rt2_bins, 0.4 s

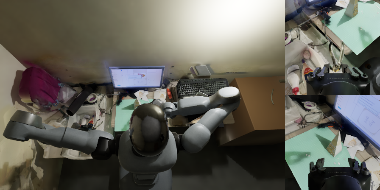R 357 -28 261, 46 41 -79, 76 -64 11, 67. L 222 400 200, 45 -39 -80, -65 -76 1, 33. Camera -149 26 1406, 47 -2 -88, -4 -100 0

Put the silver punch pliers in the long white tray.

0 149 69 108 126 118 41 85 83 205 122 127 128 201 209
